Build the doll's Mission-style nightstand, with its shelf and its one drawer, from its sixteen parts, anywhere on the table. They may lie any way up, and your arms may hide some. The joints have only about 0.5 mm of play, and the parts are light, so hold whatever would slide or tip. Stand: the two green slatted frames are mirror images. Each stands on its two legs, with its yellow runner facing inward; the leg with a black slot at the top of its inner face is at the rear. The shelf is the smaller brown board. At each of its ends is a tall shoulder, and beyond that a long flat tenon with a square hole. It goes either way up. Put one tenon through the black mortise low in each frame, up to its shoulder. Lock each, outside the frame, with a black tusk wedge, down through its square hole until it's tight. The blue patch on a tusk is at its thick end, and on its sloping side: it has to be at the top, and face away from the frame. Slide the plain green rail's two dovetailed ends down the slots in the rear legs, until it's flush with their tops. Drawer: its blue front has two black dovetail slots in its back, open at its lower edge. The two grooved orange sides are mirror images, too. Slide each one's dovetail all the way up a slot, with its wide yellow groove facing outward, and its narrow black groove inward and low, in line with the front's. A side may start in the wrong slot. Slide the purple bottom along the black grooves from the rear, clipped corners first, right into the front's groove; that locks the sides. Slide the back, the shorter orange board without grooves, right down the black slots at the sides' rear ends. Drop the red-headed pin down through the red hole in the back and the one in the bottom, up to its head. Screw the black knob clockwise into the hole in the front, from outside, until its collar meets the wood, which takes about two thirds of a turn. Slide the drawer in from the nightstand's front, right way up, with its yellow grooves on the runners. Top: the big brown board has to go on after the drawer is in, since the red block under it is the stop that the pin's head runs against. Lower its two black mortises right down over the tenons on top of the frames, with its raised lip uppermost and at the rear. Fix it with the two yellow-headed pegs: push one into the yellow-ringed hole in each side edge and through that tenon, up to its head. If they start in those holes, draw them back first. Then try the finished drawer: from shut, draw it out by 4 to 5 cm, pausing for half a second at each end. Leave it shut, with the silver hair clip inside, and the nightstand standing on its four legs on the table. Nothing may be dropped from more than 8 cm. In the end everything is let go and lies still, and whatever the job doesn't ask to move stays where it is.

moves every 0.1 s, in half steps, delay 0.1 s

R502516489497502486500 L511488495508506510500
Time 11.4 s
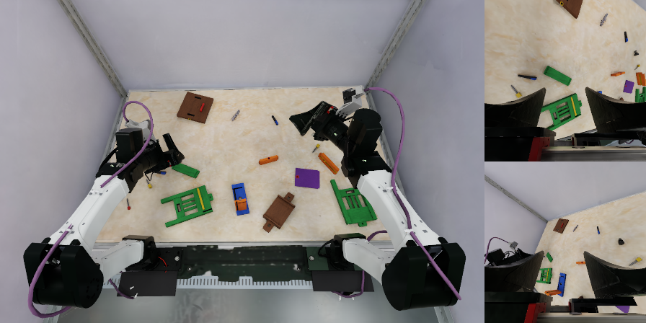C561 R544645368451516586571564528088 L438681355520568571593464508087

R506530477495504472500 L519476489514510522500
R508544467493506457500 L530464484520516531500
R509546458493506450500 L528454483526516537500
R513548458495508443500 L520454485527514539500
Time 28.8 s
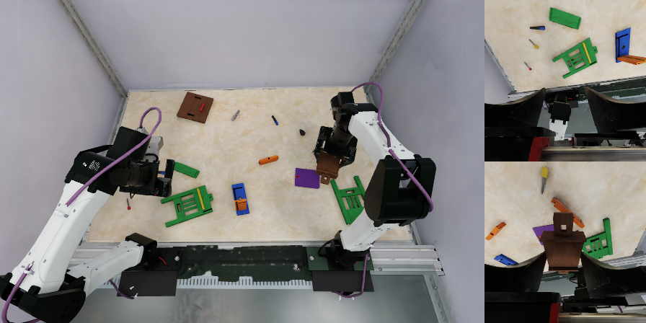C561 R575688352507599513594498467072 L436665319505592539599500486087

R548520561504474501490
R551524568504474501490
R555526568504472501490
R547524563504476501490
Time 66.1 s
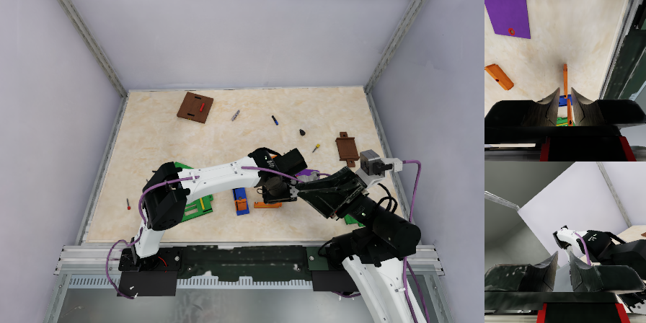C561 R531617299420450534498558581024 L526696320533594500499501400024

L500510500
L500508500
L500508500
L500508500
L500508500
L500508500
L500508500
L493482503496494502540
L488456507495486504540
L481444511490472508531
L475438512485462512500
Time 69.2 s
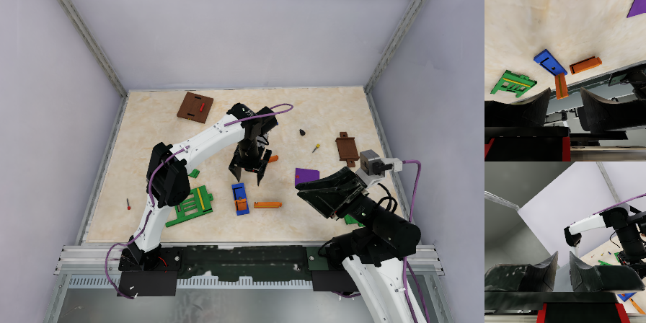C561 R531617299420450534498558581024 L503688335510598483596486474065

L460552492467448521500
L463556494468448522500
L469560496471452519500
L478560497476460515500
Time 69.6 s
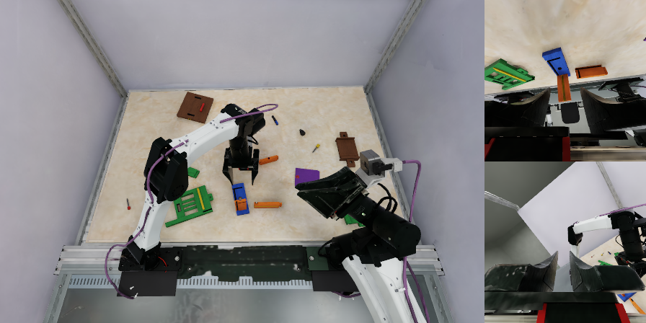C561 R531617299420450534498558581024 L498693336507597475600492497065

L483554493481468511500
L491548492484478509500
L494542491488484507500
L497538491489490505500
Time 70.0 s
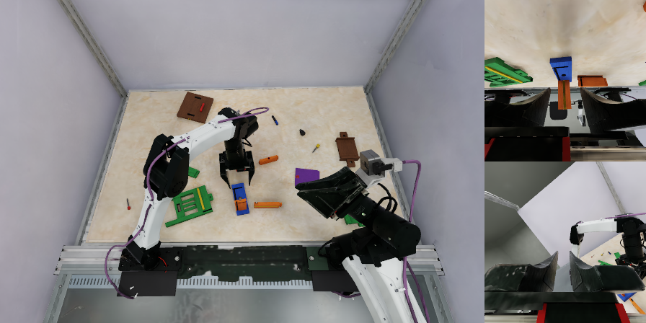C561 R531617299420450534498558581024 L496700337507595471599497512065

L494538491489492505500
L492536490489492505500
L491536492488492504500
L491536489487492506500
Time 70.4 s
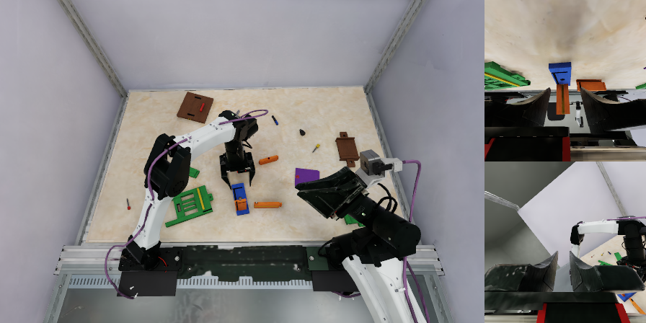C561 R531617299420450534498558581024 L496703337507595471599497514065

L491530489488494504500
L492524487489496505500
L491518484489498505500
L490514486489498505500
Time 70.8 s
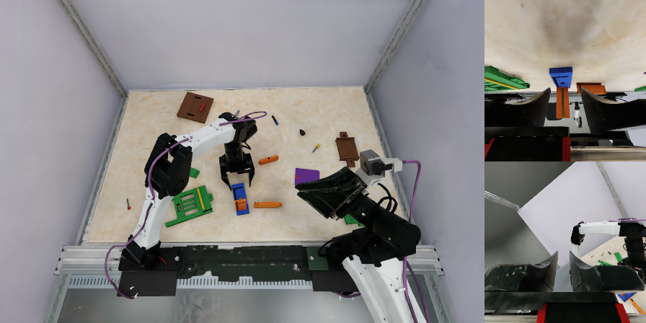C561 R531617299420450534498558581024 L496705337508595471599497516065

L490514486489498505500
L490514486489498505500
L490514486489498505500
L492510487492498504500
L494502491495498504500
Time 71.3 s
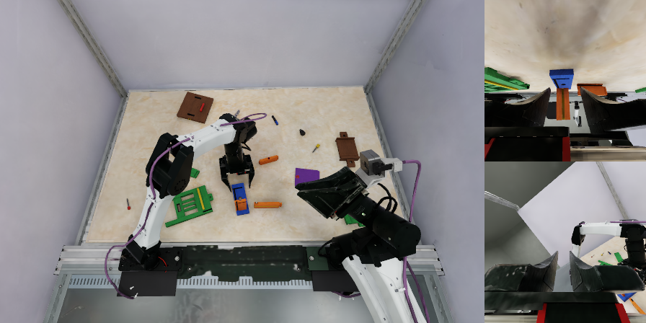C561 R531617299420450534498558581024 L495707336507594468599498517065

L496496495
L498494496
L498496496
L499496497
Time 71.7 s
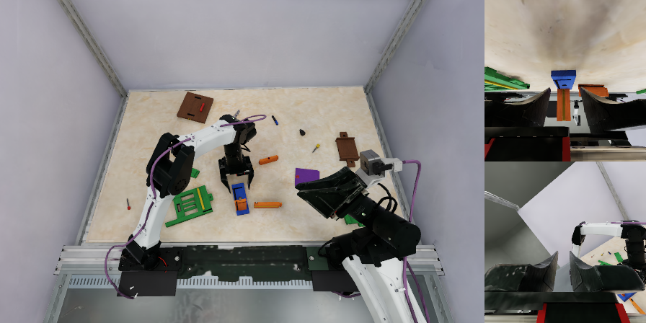C561 R531617299420450534498558581024 L495707335506594467598500517065

hold
hold
hold
hold
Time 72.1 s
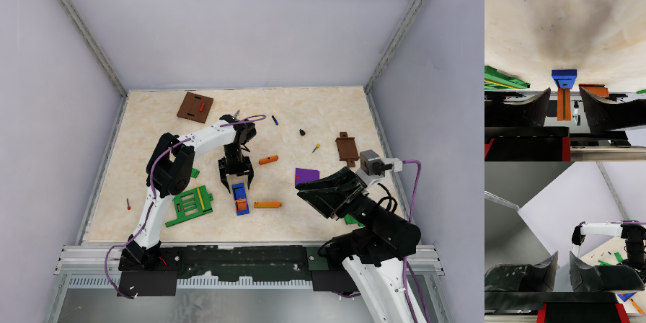C561 R531617299420450534498558581024 L495707335506594466598500518065

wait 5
L501508503
L499516502
L500524500
L502522501
L506524506
L506524509
L504530508
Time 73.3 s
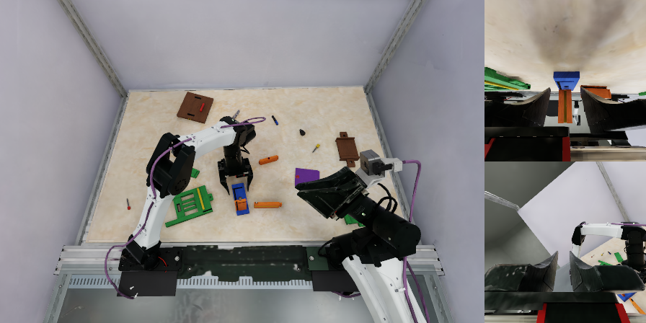C561 R531617299420450534498558581024 L494709334505594465598501518065

L504534505501500498500
L506532506
L506528506
L504524505
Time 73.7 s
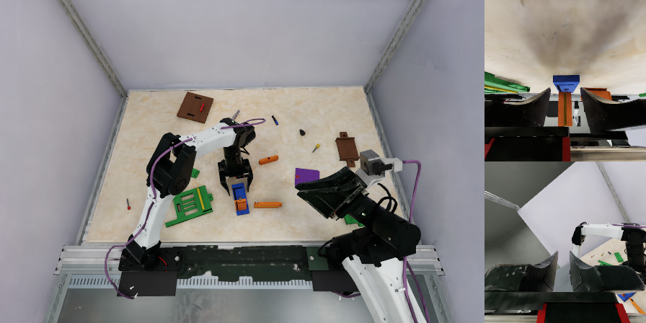C561 R531617299420450534498558581024 L494711334506594466598500518065

L505522503
L505520503
L504520505
L503516502
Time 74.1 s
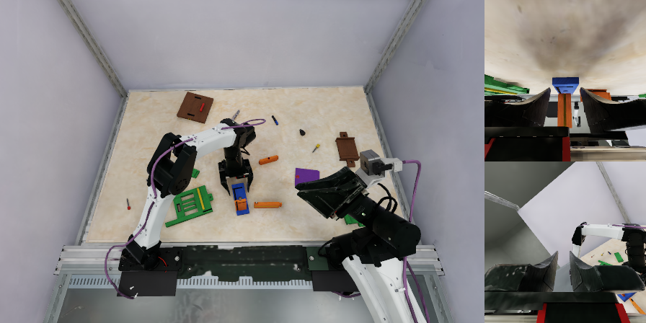C561 R531617299420450534498558581024 L494712335506594466598500518065

L502512501
hold
hold
hold
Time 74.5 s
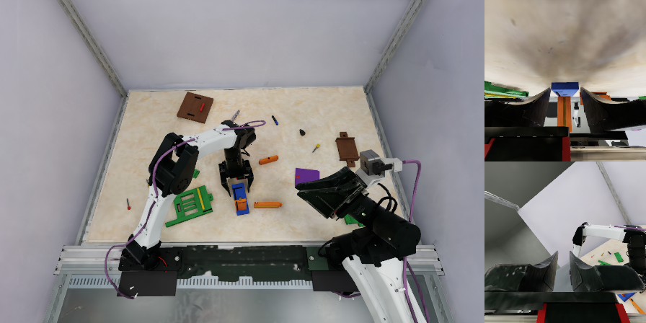C561 R531617299420450534498558581024 L495714335506594466598500518065

hold
hold
L499498502500500500469
L500500500500500500469
L499498502500500500477
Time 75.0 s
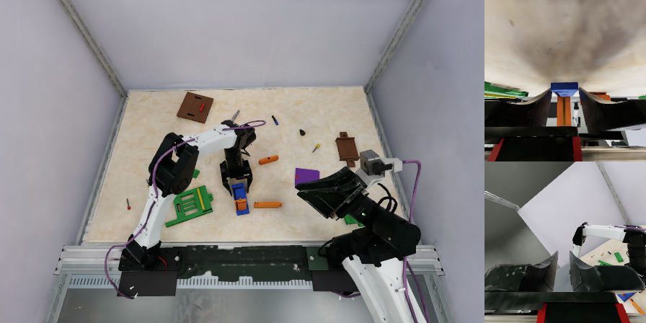C561 R531617299420450534498558581024 L495714335506594466598500518046

L497498501500500500489
L497500501500500500489
L497500501500500500489
L498486499
L500472500
L500460500
L500448500
L500450500
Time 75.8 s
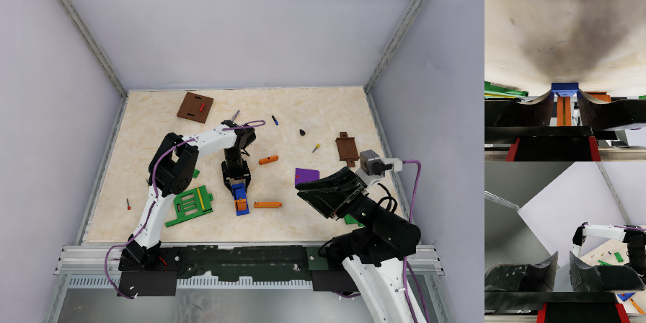C561 R531617299420450534498558581024 L494713334506593465598501518046

L502454504
L502460504
L502460504
L504462505
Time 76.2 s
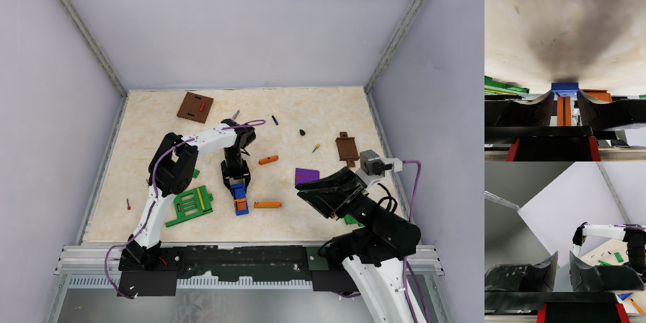C561 R531617299420450534498558581024 L494712334505593464598501518046

L504462505
L504466505505500496490
L504470505505500496490
L503478502
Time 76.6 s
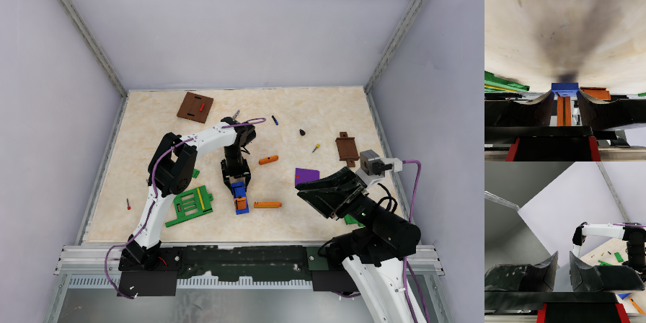C561 R531617299420450534498558581024 L495709335506593465598501518046

L502490501
hold
L500506500
L498506499
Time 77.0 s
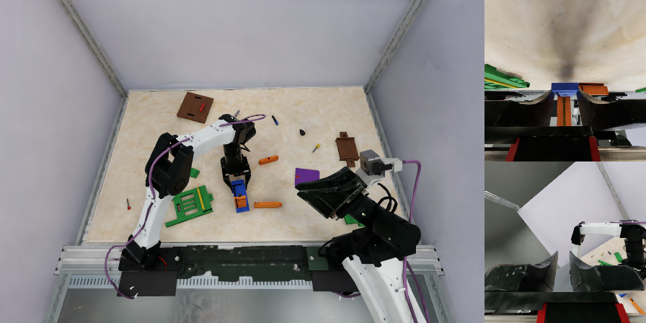C561 R531617299420450534498558581024 L495706335507594466598499518046

L498506499
L498506499
L498506499
L500506500
L498506499
L498506499
L498506499
R508510506501502496500 L502502501
R517520511502504489500 L504500505499500502490
R513540531504506476500 L504500505
R503552543505502467500 L504500505
R489544527504494469500 L503502502
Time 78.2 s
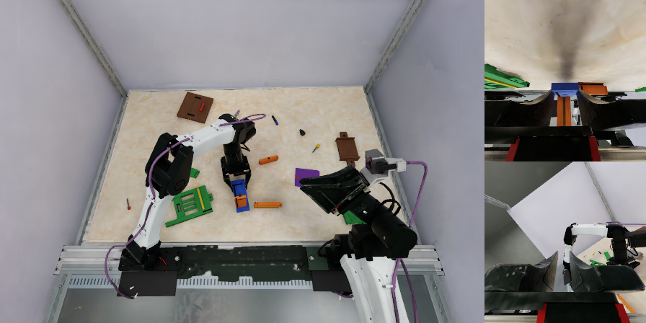C561 R534621304420455540509557581024 L495706336507594467598499518046

R482552527509492465500 L500504500
R479558534515498460500 L500506500
R483548532515498467500 L498508499
R481556543512498465500 L497508498
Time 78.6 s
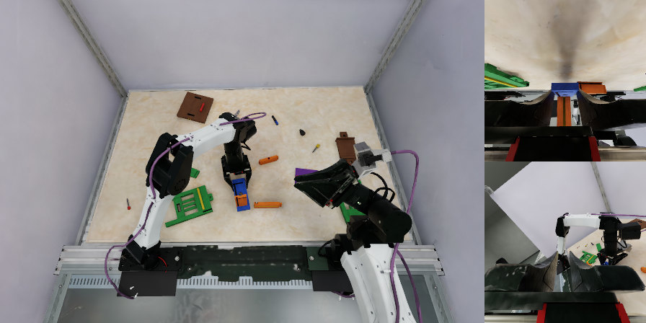C561 R531631310412470536515554583024 L495706336507594466598499518046

R482556545516500462500 L498504499
R476564547521496458500
R473570547523494455500
R481552535519494465500
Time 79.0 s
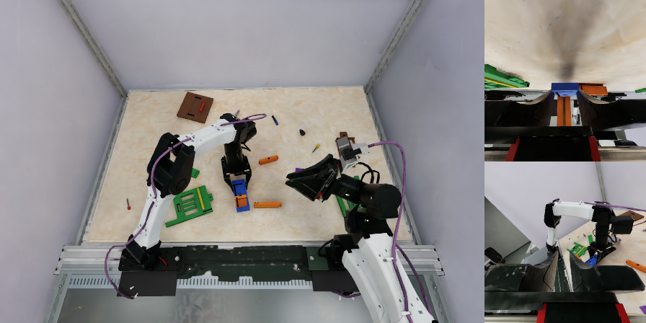C561 R528639315408482534522548585024 L495706336506594466598500518046

R482556531521492466500
R479558527523488465500
R481544521522490471500
R478554522523486470500
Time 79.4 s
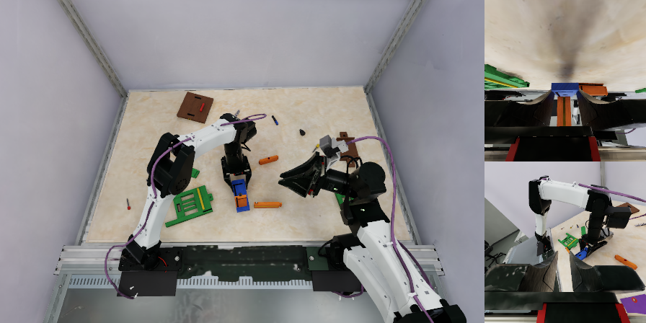C561 R525650320405496530526540588024 L495706336506594466598500518046

R479558520526484469500
R482546519525484473500
R479550520527480475500
R479560517528478473500
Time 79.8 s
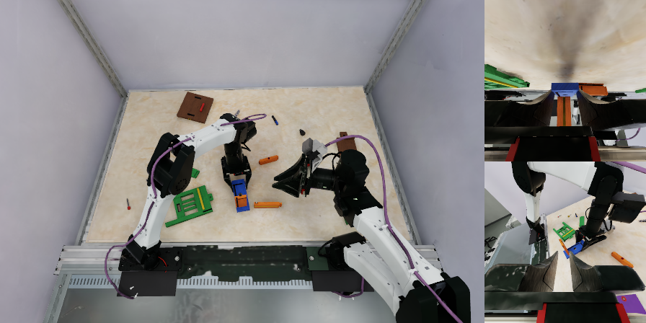C561 R521661322403509522523532592024 L495706336506594466598500518046

R479546513524480478500
R476548508527476477500
R476554508529474478500
R477544509527476482500
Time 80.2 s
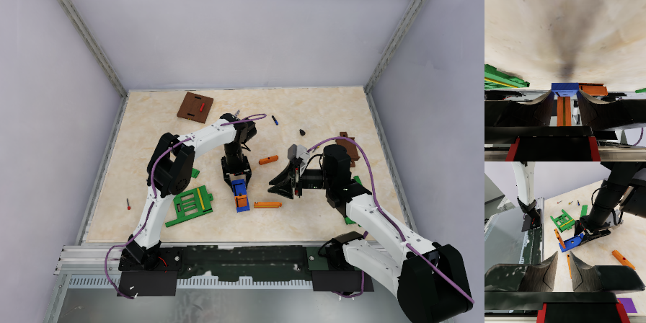C561 R518672323403520512516523596024 L495706336506594466598500518046

R475554505526472483500
R473554501527470485500
R473544504525472488500
R473542501523474491500
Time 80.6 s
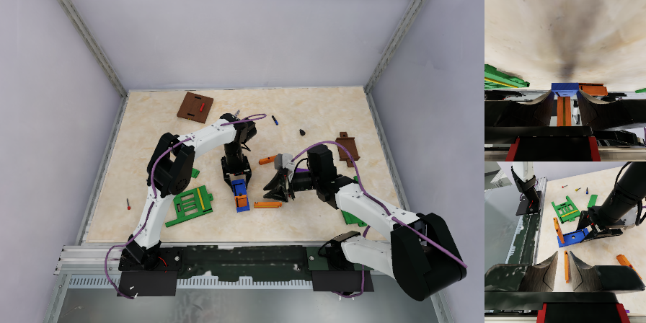C561 R514685321405530498502514599024 L495706336506594466598500518046

R474532502522476496500
R472526503521478497500
R473518504517482499500
R474506509516486501500
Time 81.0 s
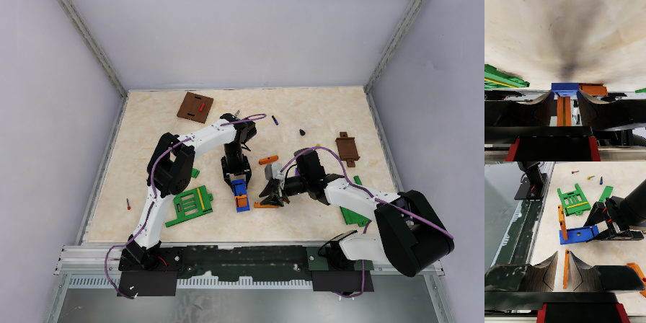C561 R512692319407535490493510599024 L495706336506594466598500518046

R474498514515490503500
R473494515514492504500
R473492515513494506500
R474492514511494505500
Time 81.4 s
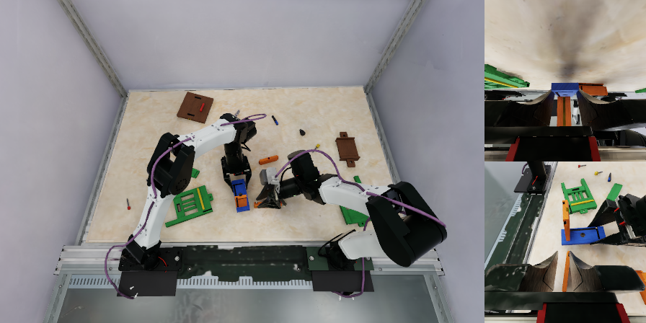C561 R509695317408537486488507599024 L495706336506594466598500518046

R476492515510494507500
R477494513508494506500
R480490515508496506500
R483486515508498506500
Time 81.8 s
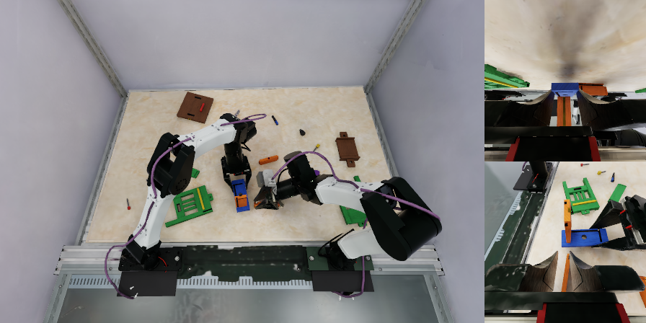C561 R508697317409538484485506599024 L495706336506594466598500518046

R484482516510498507500
R486480517507498507500
R488482514506498506500
R488482514506498506500
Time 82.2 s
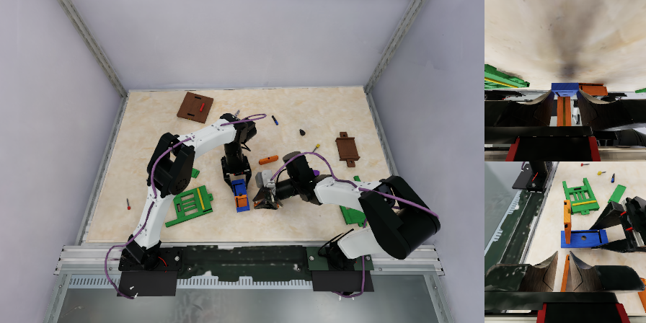C561 R507697317409538484485505599024 L495706336506594466598500518046

R489484512506498506500
R492488509504498505500
R496494502
R498496499
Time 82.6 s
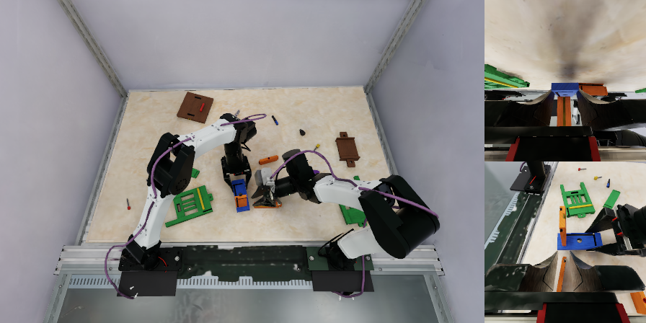C561 R506696319408537486485501599024 L495706336506594466598500518046

R499498497
R501498496
R501498496
R501498496
hold
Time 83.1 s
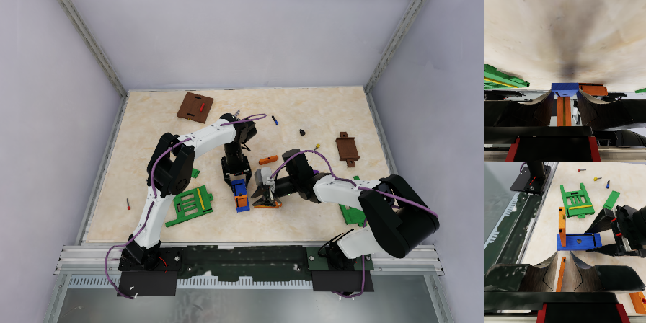C561 R506695319408536485485501599024 L495706336506594466598500518046

hold
hold
hold
hold
